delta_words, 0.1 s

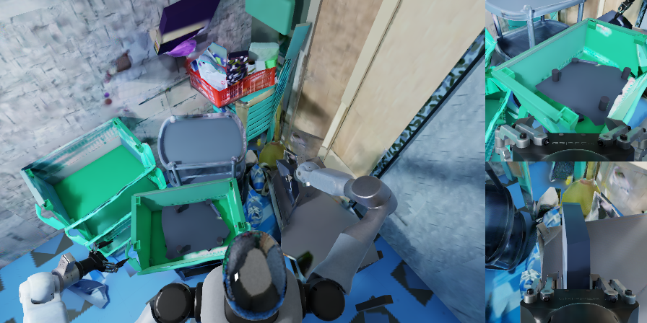R 284 1287 745, -7 91 41, 98 -1 19, 43. L -466 1128 319, 49 64 59, 77 0 -64, 103. Camera 1430, 2 83 55, 100 -2 0

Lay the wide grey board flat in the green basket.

R left 2 up 62 near 37 tipaway 1 ccw 4 tipleft 1 close 43 L right 0
